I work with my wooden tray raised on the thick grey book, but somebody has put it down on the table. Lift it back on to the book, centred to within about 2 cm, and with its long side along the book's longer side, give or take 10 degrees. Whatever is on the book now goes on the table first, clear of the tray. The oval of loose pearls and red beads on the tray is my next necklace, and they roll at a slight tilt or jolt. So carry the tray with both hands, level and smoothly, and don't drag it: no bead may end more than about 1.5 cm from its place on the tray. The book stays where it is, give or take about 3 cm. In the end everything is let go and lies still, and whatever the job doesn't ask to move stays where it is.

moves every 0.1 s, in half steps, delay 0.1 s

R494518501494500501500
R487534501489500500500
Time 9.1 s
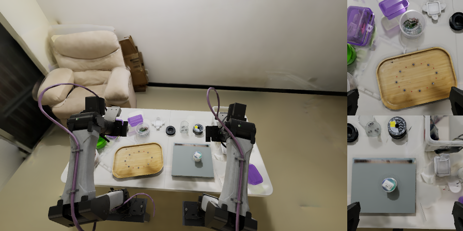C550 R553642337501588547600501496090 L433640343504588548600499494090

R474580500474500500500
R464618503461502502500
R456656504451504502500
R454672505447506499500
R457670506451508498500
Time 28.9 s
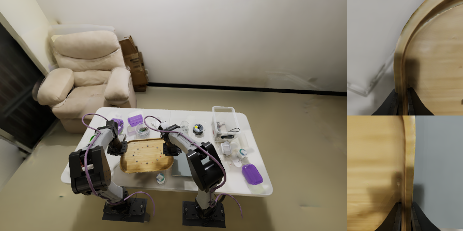C550 R505698336502600500600498507008 L428699338502600500600498508008

R646510488498504505492 L648502503496504502493
R650512489498502505492 L652502503496504502493
R649512491499502507492 L652502508497504503493
R650512493499504507492 L652502512495506504493
R639514494501504506492 L642504510495506502493
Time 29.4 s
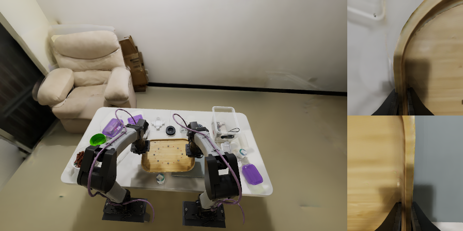C550 R538697333503600499600497500008 L462698340502600501600498501008

R630514493501504508492 L632506508493506503493
R611518493501502508492 L613510503493504505493
R599520496501500508492 L598512500492504506493
R578530503501498508492 L575522498492500506493
R560536508501496508492 L556528497492498506493
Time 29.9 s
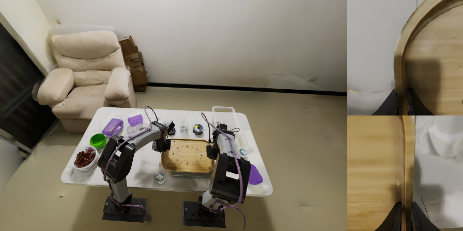C550 R561698330503600499600497493008 L486699343502600502600498494008

R540546511503496507492 L533538496493498505493
R527548512505496507492 L522542499493498505493
R516548512505496507492 L509544500495498504493
R508552509504496509492 L501544497494498507493
R502548510504496509492 L496540495494498507493
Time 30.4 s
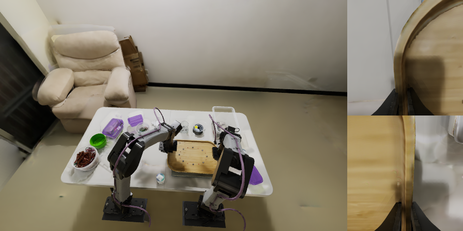C550 R569703331503600498600497493008 L494704344502600501600498493008

R499544507504496509492 L492538492494498507493
R496540506503496507492 L490534491493498505493
R495536504503496507492 L489530490493498505493
R497532503501496508492 L489526490492498506493
R497530503501496508492 L489524490492498506493
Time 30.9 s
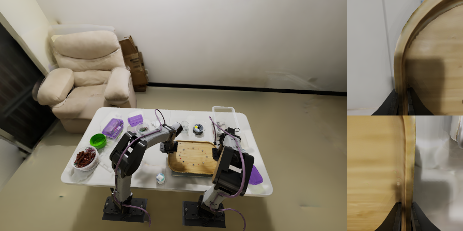C550 R569706331503600499600497493008 L494706344502600502600498493008

R495528504501496508492 L489524490492498506493
R495526504501496508492 L488522488492498506493
R496526502501496508492 L488522488492498506493
R496522502501498508492 L488518488492498506493
R495514504503498507492 L491512489493498505493
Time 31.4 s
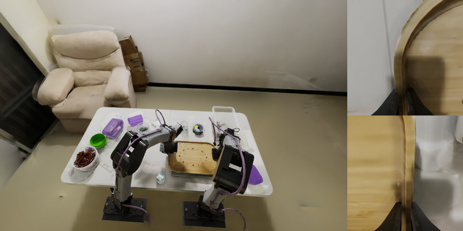C550 R569709331502600498600498494008 L494709344501600500600499494008

R496504506504496505492 L492506492
R496500506504496505492 L494504492
R495500502 L492504492
R495500502 L494504492
L494504492
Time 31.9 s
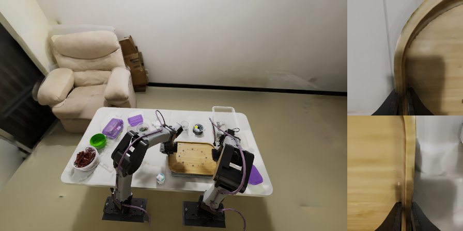C550 R569709331500600499600500494008 L494709344501600500600499494008

L494504492
L494504492
L495504493
L495504493
L495504493
L495502493
R500498500500500500514 L495500493496500502514
R500498500500500500509 L495498493496500502509
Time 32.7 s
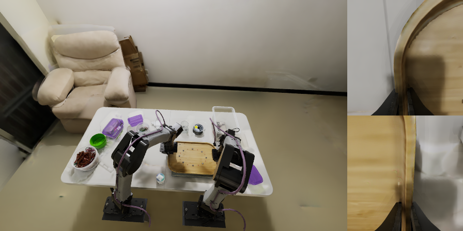C550 R569709331500600500600500495009 L494709343500600500600500495009

R500494500500502500513 L495494493498500501513
R498490496498506501500 L504486505
R498476495498508501509 L506472504503502497509
R498464495498508501506 L509460505502504495506
R498436496498508501513 L512434508504504494513
